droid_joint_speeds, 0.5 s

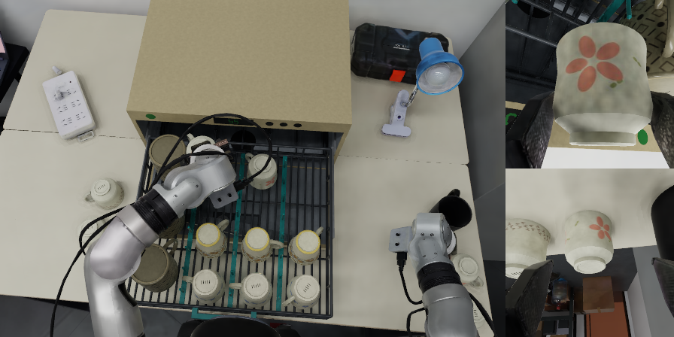R joints -93 -79 107 19 -2 21 68, 288 -402 95, -3 -49 -87, 99 -10 2, 76. L joints -118 40 -95 29 16 -12 -75, 426 105 217, 54 27 -79, -50 86 -4, 63. Camera 78 -20 958, 40 3 -92, 7 -100 0

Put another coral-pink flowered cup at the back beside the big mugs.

[0.07, 0.00, 0.06, 0.05, -0.06, -0.06, -0.07, 0.07, 0.06, -0.17, -0.03, 0.25, 0.00, -0.14, 0.05, 0.44]
